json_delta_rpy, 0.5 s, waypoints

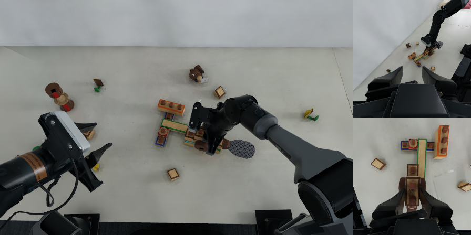R 282 -89 108, 6 25 -97, 96 -26 -1, 31. L 175 165 368, 62 -45 -64, -73 -62 -27, 45. Camera 2 2 849, 42 1 -91, 1 -100 0

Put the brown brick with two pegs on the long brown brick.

{"right": {"position": {"x": -9.3, "y": -7.2, "z": -11.8}, "rotation": {"roll": -1.7, "pitch": 1.9, "yaw": -0.2}, "grip": 0.00}, "left": {"position": {"x": 0.0, "y": -0.1, "z": 0.0}, "rotation": {"roll": 0.0, "pitch": 0.0, "yaw": 0.1}, "grip": 0.46}}
